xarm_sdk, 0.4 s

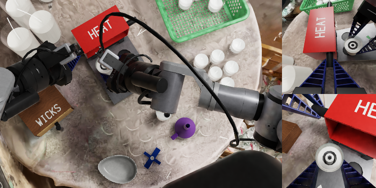R 484 14 72, 62 45 -65, 60 -80 1, 47. L 535 77 135, 30 -71 -64, -95 -13 -30, 17. Camera 184 30 1044, 18 -8 -98, -41 -91 0
right.set_servo_cartesian([483.6, 13.7, 72.1, 179.0, -49.8, 37.5])
right.set_gripper_position(384)
left.set_servo_cartesian([535.4, 76.7, 135.5, -155.2, -45.0, -100.3])
left.set_gripper_position(141)

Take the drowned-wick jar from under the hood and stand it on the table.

right.set_servo_cartesian([397.3, 49.1, 78.5, 179.0, -50.2, 50.8])
right.set_gripper_position(9)
left.set_gripper_position(0)
